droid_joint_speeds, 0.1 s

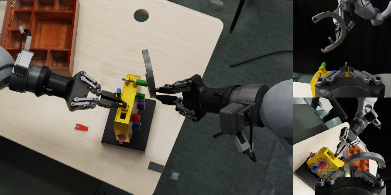R joints -10 61 -24 104 -1 -1 -63, 415 146 261, 1 84 -54, 58 43 69, 13. L joints 137 9 -66 -93 -73 -34 54, 383 215 203, 19 -95 -25, -98 -20 0, 8. Camera 108 33 1015, 35 15 -92, 40 -92 0

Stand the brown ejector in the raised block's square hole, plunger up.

[0.00, 0.00, 0.00, 0.00, 0.00, 0.00, 0.00, 1.00, 0.05, 0.04, 0.01, 0.03, -0.01, -0.06, -0.02, 1.00]
